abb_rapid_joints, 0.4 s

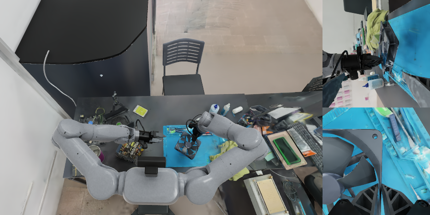R joints 38 -39 -74 -106 74 30 31, 343 -254 85, -3 21 -98, 88 -46 -12, 3. L joints -14 -44 55 -118 25 -11 28, 297 -48 184, 4 -95 -30, -1 30 -95, 82. Camera -94 -23 1301, 47 -1 -88, 2 -100 2
T_ROB_R: MoveAbsJ [38.3,-39.0,-74.0,-105.9,73.6,29.7,30.8], vmax, fine, tool0;
T_ROB_R: g_MoveTo 3.3;
T_ROB_L: MoveAbsJ [-14.4,-43.6,55.0,-118.1,24.7,-11.0,27.8], vmax, fine, tool0;
T_ROB_L: g_MoveTo 82.0;

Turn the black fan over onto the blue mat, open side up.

T_ROB_R: MoveAbsJ [36.4,-44.2,-73.2,-108.3,67.5,28.0,28.9], vmax, fine, tool0;
T_ROB_R: g_MoveTo 0.0;
T_ROB_L: MoveAbsJ [-26.1,-33.2,59.3,-122.9,25.5,-20.0,24.6], vmax, fine, tool0;
T_ROB_L: g_MoveTo 82.4;
